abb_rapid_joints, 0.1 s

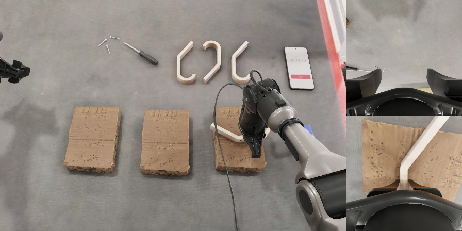R joints 16 116 -84 -6 66 101, 374 -217 68, 1 -4 -100, 99 12 1, 9. L joints 21 124 -110 -25 57 48, 526 418 162, 55 -18 -81, 30 95 -1, 85. Camera 15 -15 868, 47 0 -88, 1 -100 0
T_ROB_R: MoveAbsJ [15.8,116.1,-84.1,-5.9,66.2,101.2], vmax, fine, tool0;
T_ROB_R: g_MoveTo 9.4;
T_ROB_L: MoveAbsJ [21.0,124.4,-109.8,-25.5,56.8,47.8], vmax, fine, tool0;
T_ROB_L: g_MoveTo 85.3;

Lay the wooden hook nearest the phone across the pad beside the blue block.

T_ROB_R: MoveAbsJ [16.4,116.3,-83.5,-5.6,66.4,108.8], vmax, fine, tool0;
T_ROB_R: g_MoveTo 0.0;
T_ROB_L: g_MoveTo 85.8;
